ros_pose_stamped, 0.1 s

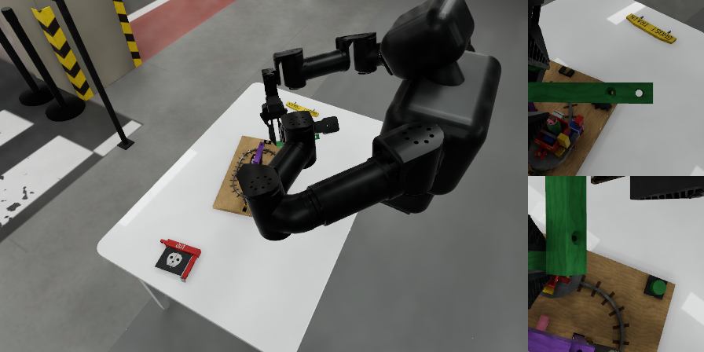R 436 -48 202, -34 23 -91, 79 59 -14, 16. L 367 -32 270, 28 -56 -78, -55 58 -61, 35. Camera 49 745 1082, 31 -55 -78, -87 -50 0
right_pose: {position: {x: 0.4362, y: -0.0476, z: 0.2018}, orientation: {x: -0.449, y: -0.868, z: -0.027, w: 0.207}}
right_gripper: {position: 0.0161}
left_pose: {position: {x: 0.3670, y: -0.0317, z: 0.2695}, orientation: {x: -0.321, y: 0.887, z: -0.329, w: 0.037}}
left_gripper: {position: 0.0348}

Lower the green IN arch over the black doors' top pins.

right_pose: {position: {x: 0.4375, y: -0.0479, z: 0.2036}, orientation: {x: -0.450, y: -0.869, z: -0.026, w: 0.205}}
right_gripper: {position: 0.0000}
left_pose: {position: {x: 0.3665, y: -0.0322, z: 0.2685}, orientation: {x: -0.322, y: 0.887, z: -0.330, w: 0.036}}
left_gripper: {position: 0.0361}
